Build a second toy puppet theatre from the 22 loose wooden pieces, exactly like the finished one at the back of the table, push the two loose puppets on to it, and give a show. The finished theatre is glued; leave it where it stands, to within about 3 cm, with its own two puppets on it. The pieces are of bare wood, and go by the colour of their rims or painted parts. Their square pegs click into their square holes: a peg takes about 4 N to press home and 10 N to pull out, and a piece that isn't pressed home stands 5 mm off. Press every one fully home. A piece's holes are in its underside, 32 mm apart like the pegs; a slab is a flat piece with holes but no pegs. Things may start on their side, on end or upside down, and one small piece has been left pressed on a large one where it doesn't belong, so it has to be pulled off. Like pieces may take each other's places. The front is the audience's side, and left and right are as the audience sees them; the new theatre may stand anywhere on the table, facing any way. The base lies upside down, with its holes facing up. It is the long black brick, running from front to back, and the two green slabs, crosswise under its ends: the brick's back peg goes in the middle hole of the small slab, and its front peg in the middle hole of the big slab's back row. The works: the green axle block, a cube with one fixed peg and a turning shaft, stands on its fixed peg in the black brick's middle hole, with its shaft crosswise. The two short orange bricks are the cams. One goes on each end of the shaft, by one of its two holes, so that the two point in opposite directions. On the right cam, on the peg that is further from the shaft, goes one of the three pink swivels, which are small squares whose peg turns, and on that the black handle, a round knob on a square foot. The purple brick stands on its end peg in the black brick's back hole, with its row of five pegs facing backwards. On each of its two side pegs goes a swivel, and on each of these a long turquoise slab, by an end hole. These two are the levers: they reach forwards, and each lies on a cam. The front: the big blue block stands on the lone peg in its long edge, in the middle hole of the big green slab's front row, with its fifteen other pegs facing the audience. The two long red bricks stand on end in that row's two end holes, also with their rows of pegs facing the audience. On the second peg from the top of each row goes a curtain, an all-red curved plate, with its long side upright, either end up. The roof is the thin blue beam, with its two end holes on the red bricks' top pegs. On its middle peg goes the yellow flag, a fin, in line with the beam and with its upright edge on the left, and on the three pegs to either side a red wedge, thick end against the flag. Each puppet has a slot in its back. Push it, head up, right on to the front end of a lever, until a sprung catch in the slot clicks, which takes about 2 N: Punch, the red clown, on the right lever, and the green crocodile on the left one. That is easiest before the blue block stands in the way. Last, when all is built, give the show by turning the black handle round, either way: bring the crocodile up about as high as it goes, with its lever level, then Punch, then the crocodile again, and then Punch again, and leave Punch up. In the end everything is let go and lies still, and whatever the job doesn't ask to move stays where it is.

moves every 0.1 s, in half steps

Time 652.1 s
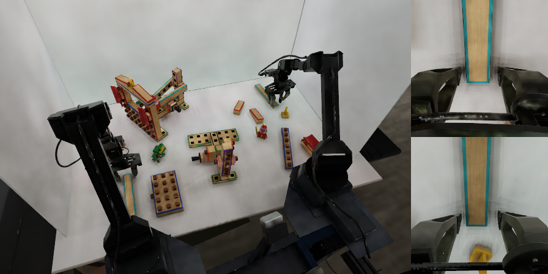C549 R587702478499600501408499461050 L421705372498600499404498472049

R499512496
R499508496
hold
hold
hold
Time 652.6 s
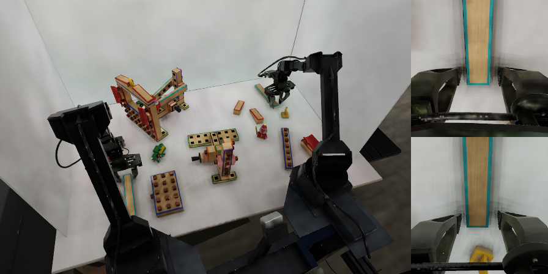C549 R587703478499600500408499461050 L421705371499600499404498472049

R499500498500500500460 L500498503500500500460
R499500498500500500460 L501500502500500500460
R500500500500500500464 L498500501499500498464
R499500498500500500470 L498500501500500500470
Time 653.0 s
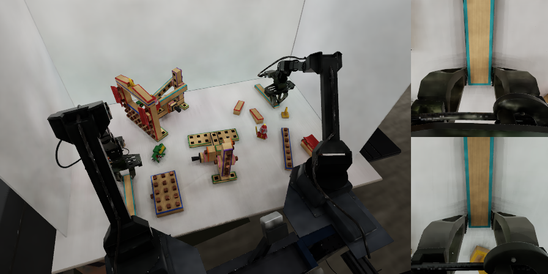C549 R587703478499600500408499461031 L421705371499600499404499472031

R502500499500500500470 L500498503500500500470
R502500499500500500470 L498500504500500500470
hold
L498498504
L498498504
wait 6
R498476494497500500490 L505480493496500498490
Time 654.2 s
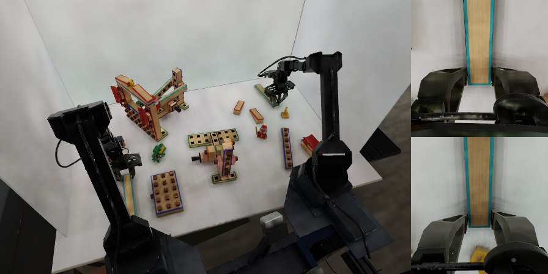C549 R587703478499600500408499461031 L421705371499600499404499472031

R499454490494500500490 L507458486493498498490
R491418471490496506490 L517420483492490494490
R481388463490492513490 L527396479492482491490
R457384429484486530490 L556386470488460484490
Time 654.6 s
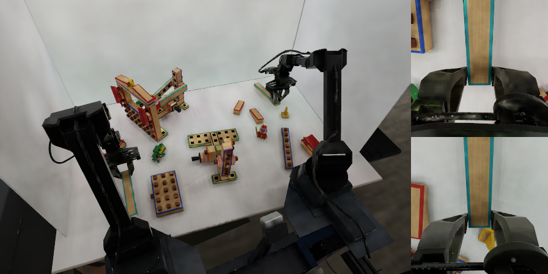C549 R584692471494599492410491458031 L424692368504600493407501463031

R438394400477484541490 L580388461485444476490
R425410380475482551490 L597404453480438470490
R424420372476484555490 L603418454480440467490
R424426372477486559490 L607430453474442464490
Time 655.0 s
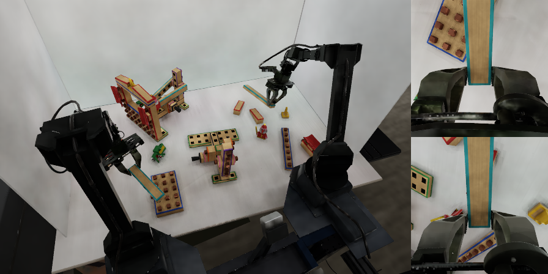C549 R570679450468591475423459450031 L439675362525596488430509430031

R422428372480486562490 L611434454470442462490
R422434372481490567490 L617436455465440459490
R422436372483492570490 L620438455459440456490
R427448370483500572490 L618444459452440454490
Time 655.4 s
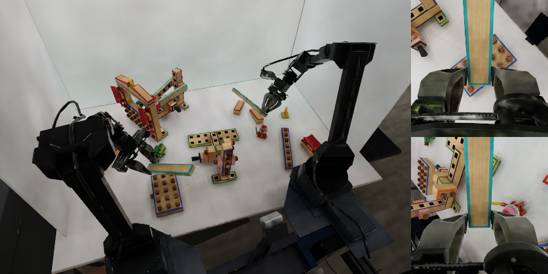C549 R556669427439569461451428451031 L459663355553584484465505407031

R430456370485506574490 L618450465445440452490
R439480371479518571490 L611462476434440451490
R446498370477526568490 L606472485427440449490
R456518366467536560490 L594492496419440449490
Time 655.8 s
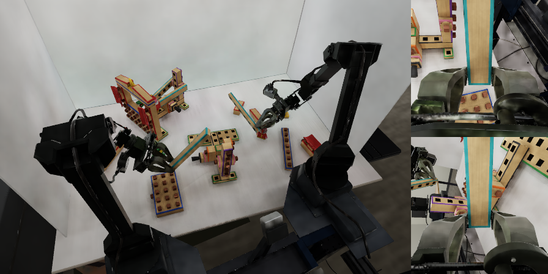C549 R546668403414534461481410462031 L477656354580558483500472404031

R463530363458540555490 L585502506412442447490
R463524368451540545490 L572516520405444447490
R460512376451538535490 L563526527402448447490
R452500407461526523490 L556540534402450450490
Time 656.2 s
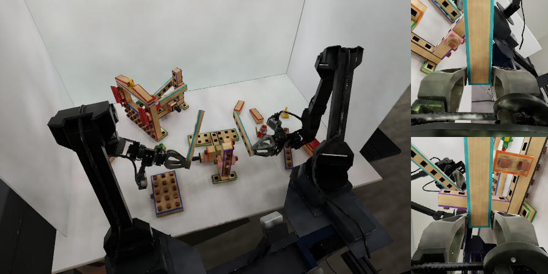C549 R540674384403506475498401483031 L487657359596528491514429430031

R450494435472514514490 L550548536400452451490
R453492461482506507490 L547556533409460459490
R462492474488504505490 L548560528418466463490
R481492487493504504490 L551550519440476473490
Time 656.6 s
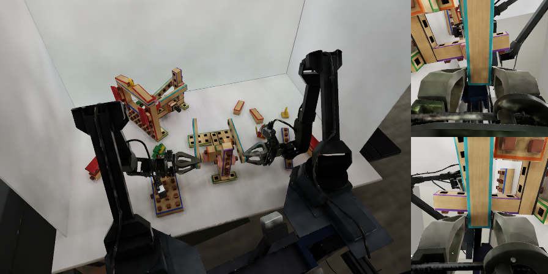C549 R532674377402500481501400494031 L495668367599501511503401485031

R495494491494504502490 L556540515457482481490
R501494492495504504490 L554522511477490491490
R502492490495502504490 L550508509488494495490
R502492490495502504490 L531502502495498497490
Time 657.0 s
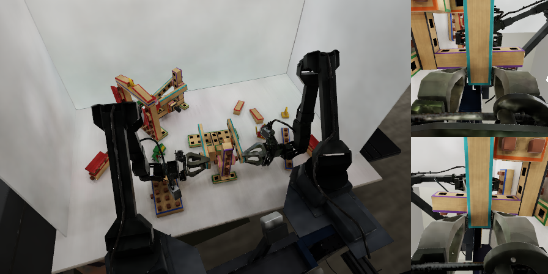C549 R531674377402501481501400494031 L503672371598498518499400496031

R502490490495502504490 L514500498495498497490
R502492490495502504490 L503500495495500497490
R502494493 L502500493495500497490
R502496496 L503500492495500497490
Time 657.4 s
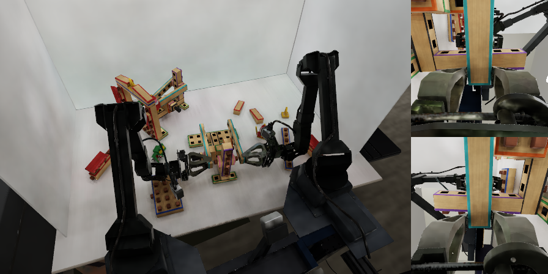C549 R531674376402499482502400495031 L504672371598498518499400496031

R502496499 L503498492495500497490
R502498499 L502500493
L502500493
L500500494
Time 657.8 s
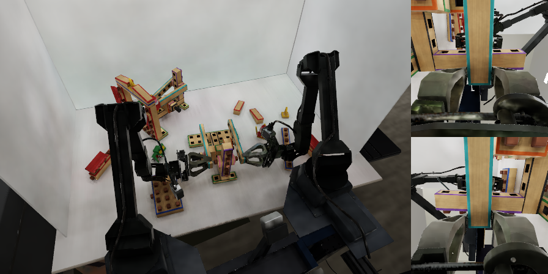C549 R531673376402498482502400496031 L504672371598497518498400498031

L502500496
L502500496
hold
hold
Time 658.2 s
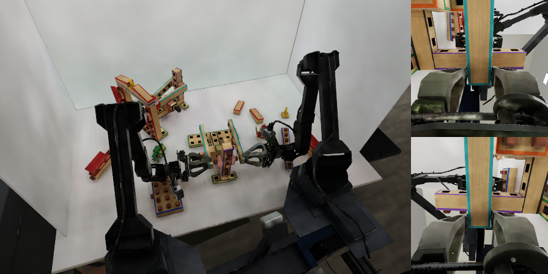C549 R531673375402498482502400496031 L504672371598497518497400498031

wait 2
R496498501498500501490 L503498497
R492498499 L507498496501502502490
R492500499 L507498499
R492502497 L506498500
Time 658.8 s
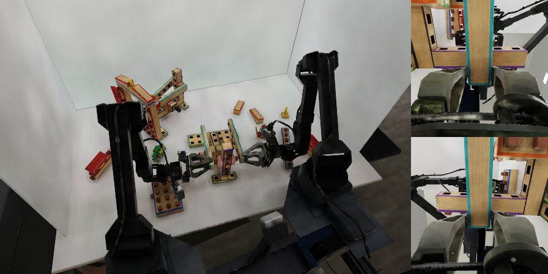C549 R531673376401498483503400496031 L505672370598497518497400499031

R493502498 L503498503
R493502498 L501498504
R495502497 L501498504
R496502498 L501498504
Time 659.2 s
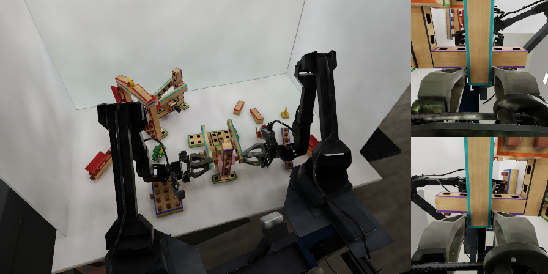C549 R530673376401497483503400496031 L506672370598497518497400499031

R496502498
R496502498
hold
hold
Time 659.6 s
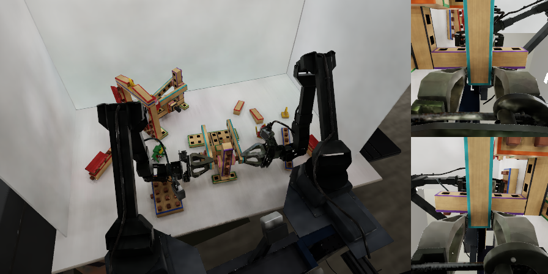C549 R530673375402498482503400497031 L506672370598498518498400499031

hold
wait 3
R497500500 L503500500
L504500499
R496500498 L503500500
